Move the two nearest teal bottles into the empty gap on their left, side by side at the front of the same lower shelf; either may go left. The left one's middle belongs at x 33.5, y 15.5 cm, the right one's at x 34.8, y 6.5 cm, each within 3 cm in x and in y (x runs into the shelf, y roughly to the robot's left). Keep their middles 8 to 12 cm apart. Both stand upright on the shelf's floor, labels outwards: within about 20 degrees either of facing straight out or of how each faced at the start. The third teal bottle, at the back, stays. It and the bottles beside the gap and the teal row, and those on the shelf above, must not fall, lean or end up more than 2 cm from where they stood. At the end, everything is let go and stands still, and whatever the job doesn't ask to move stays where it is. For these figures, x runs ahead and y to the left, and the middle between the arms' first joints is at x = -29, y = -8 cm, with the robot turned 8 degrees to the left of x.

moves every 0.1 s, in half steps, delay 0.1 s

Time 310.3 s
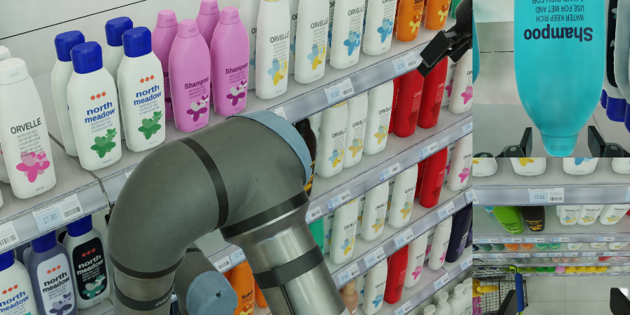C534 R589634522470588536577500563087 L450686495445500584416500445058

L587496481500504500500
L606496531500508500500
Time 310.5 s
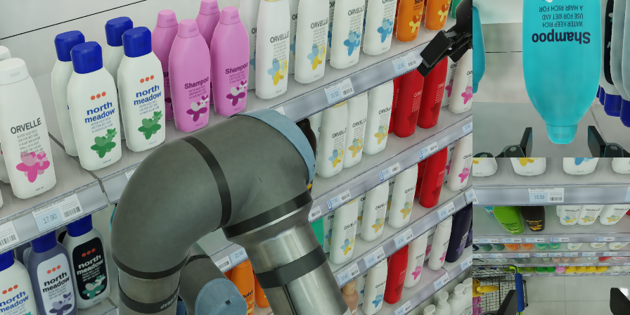C534 R589634522470588536577500563087 L456686491446500584416500446058

L622496574500510500500
L639496609500512500500
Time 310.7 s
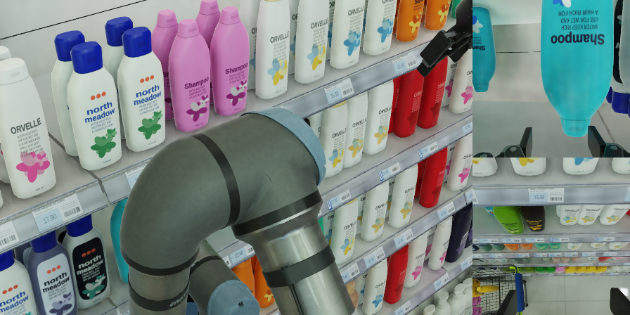C534 R589634522470588536577500563087 L460686492447500585415500447058

L649498634500514500500
L656500643500514500500
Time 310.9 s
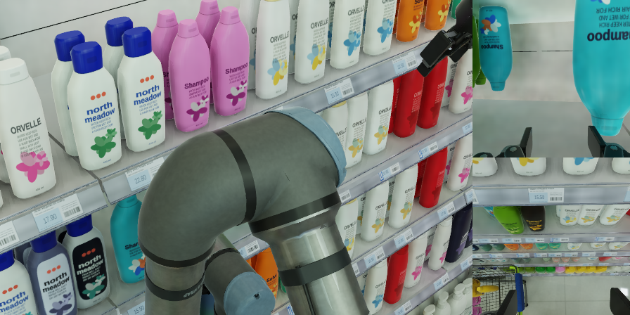C534 R589634522470588536577500563087 L470686500449500586414500449058

L659500649500514500500
L648498644500514500500
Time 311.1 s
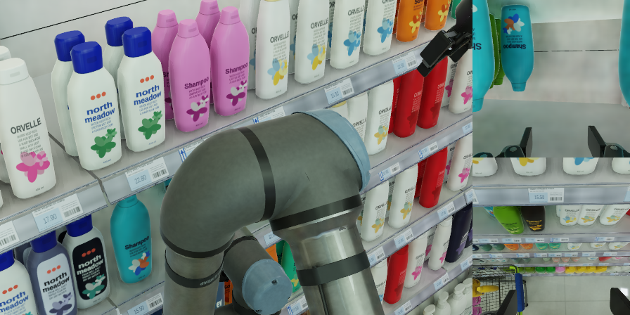C534 R589634522470588536577500563087 L480686509452500588412500452058

L633498639500512500500
L602498626500510500500
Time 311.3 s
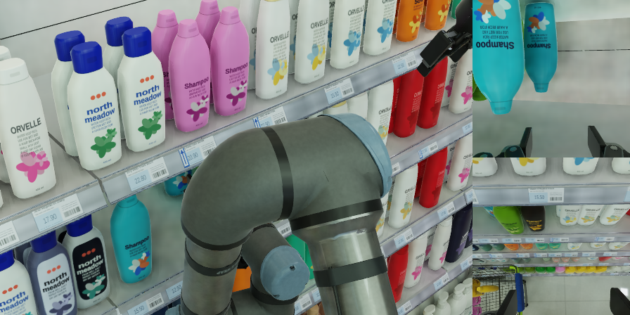C534 R589634522470588536577500563087 L486686516454500589411500454058

L574498615500506500500
L548500594
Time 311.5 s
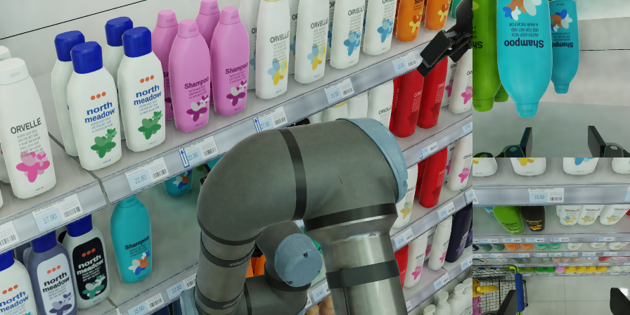C534 R589634522470588536577500563087 L493686523456500590410500456058

L528500574
L515500549
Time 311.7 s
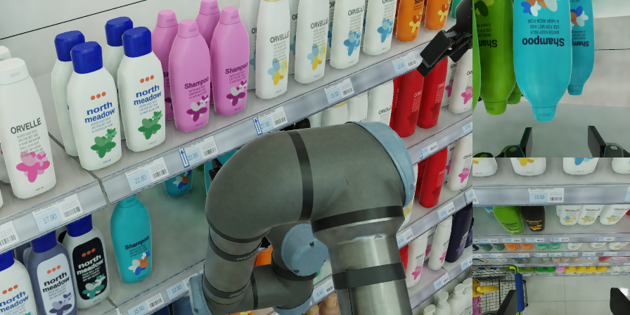C534 R589634522470588536577500563087 L497686531457500590410500457058

L507500531
L504500517
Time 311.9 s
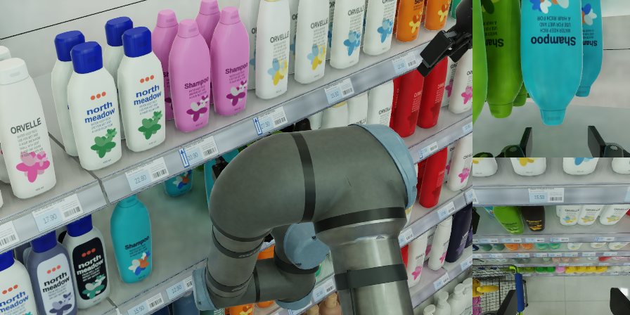C534 R589634522470588536577500563087 L497686533457500590410500457058

L502500510
L502498504
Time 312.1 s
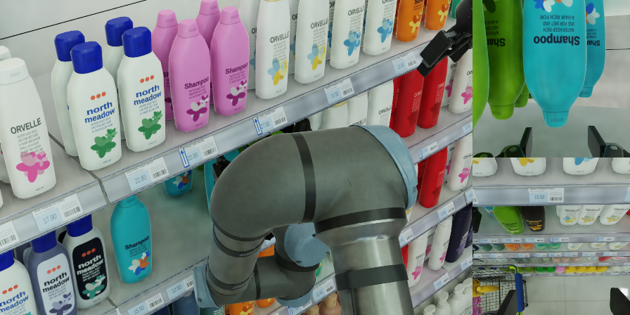C534 R589634522470588536577500563087 L498686534457500590410500457058

hold
hold
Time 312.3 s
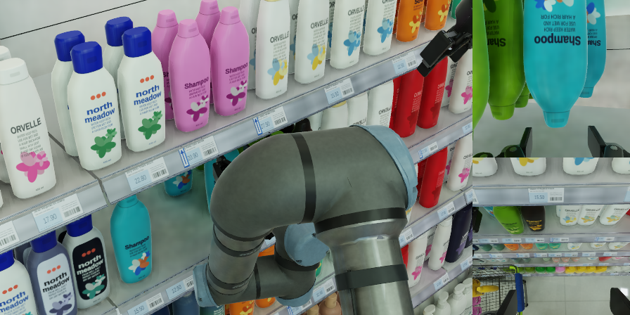C534 R589634522470588536577500563087 L498686534457500590410500457058

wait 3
L494500513
L486500528
L474500550
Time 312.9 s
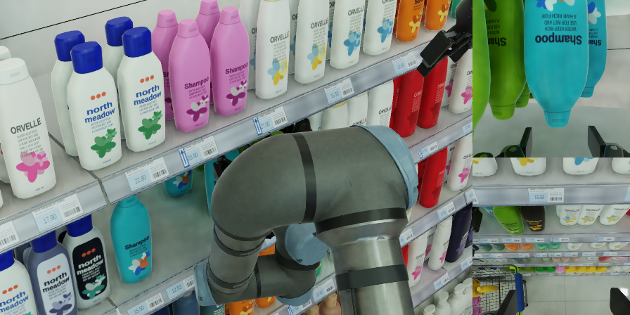C534 R589634522470588536577500563087 L498685535457500590410500457058

L465502568
L463502574
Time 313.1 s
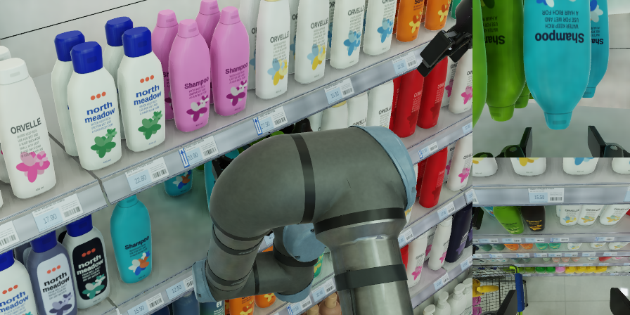C534 R589634522470588536577500563087 L496685538457500590410500457058

L462502576
L467502564
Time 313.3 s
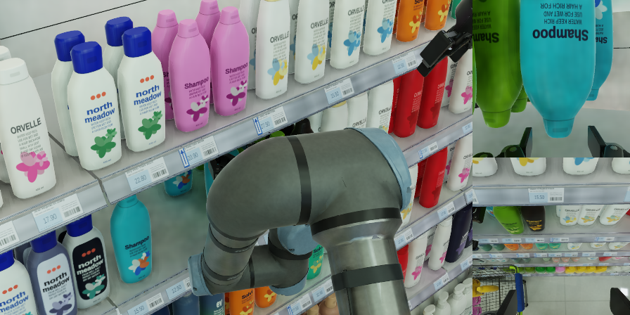C534 R589634522470588536577500563087 L494685543457500590410500457058

L473502551
L482502535500500500460
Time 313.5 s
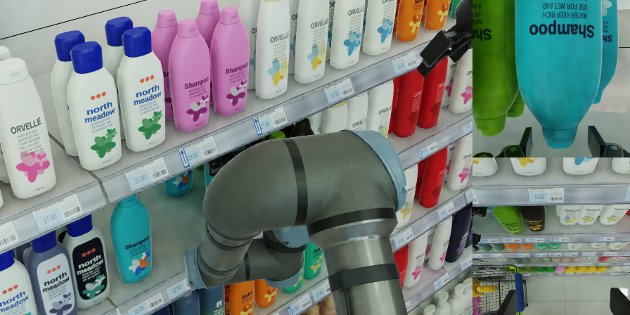C534 R589634522470588536577500563087 L492685547457500590410500457058

L487502523500500500460
L492502512500500500460
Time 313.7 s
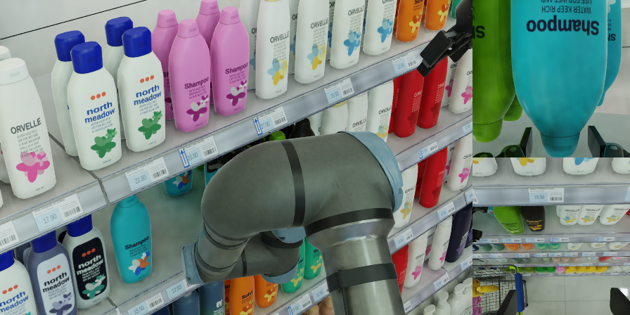C534 R589634522470588536577500563087 L491685549457500590410500457058

L495500506
L497500503500500500460
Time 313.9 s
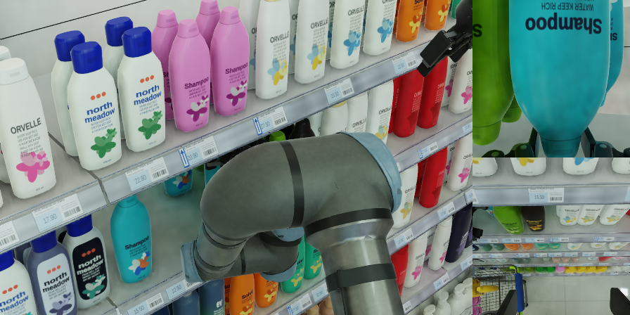C534 R589634522470588536577500563087 L491685550457500590410500457040

L499498501500500500466
L497492500500500500466
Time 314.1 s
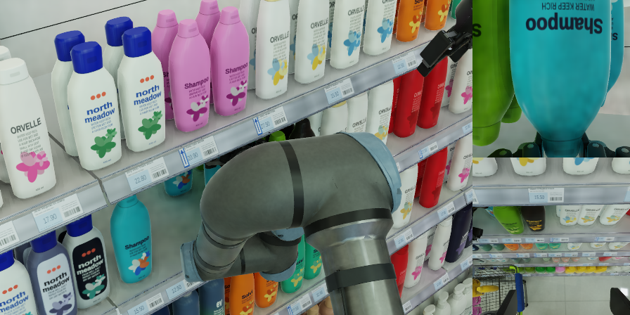C534 R589634522470588536577500563087 L491685550457500590410500457035

L497486500500500500466
L499482499
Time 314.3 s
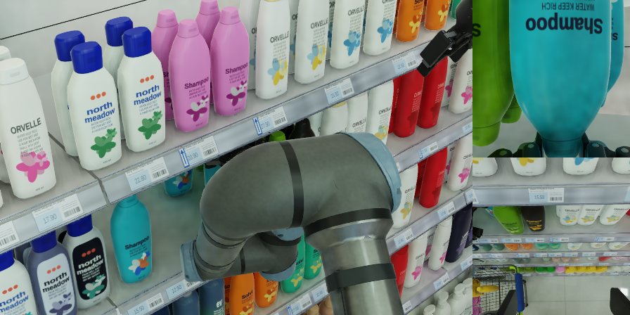C534 R589634522470588536577500563087 L491685550457500590410500457035

L499480499
L501480499
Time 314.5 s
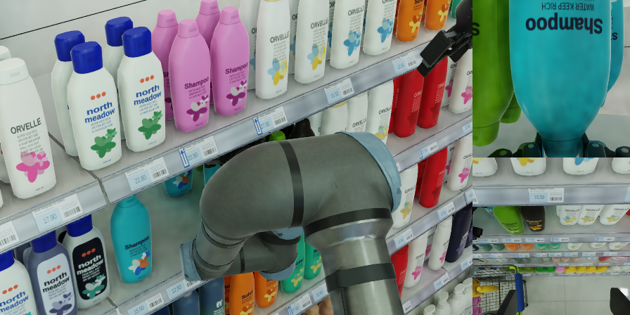C534 R589634522470588536577500563087 L490684550457500590410500457035

L501486499
L501490499
